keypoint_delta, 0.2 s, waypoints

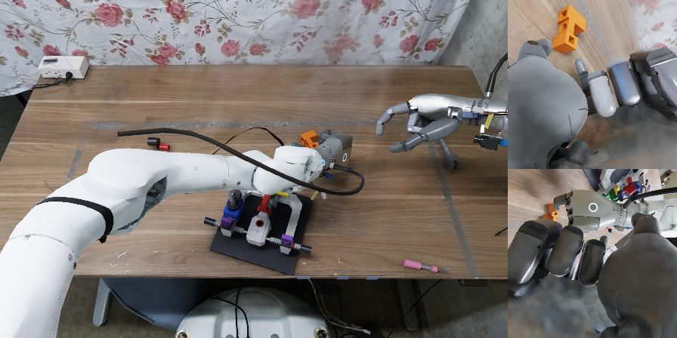R 279 603 464, -66 68 -32, 22 -23 -95, 43, tips -55 -127 240, -53 -180 241, -18 -133 140, 0 -134 138, 15 -145 126. L 166 803 577, -30 58 76, 91 -5 40, 39, tips -65 139 220, -65 188 221, -27 150 121, -12 153 121, 8 162 108. Camera 866, 0 84 55, 100 0 0

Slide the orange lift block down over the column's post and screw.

R500500500499501504501499496t500500500i500500500l500500500 L505509501502498504494498499t500500500i500499500m500500500r500500500
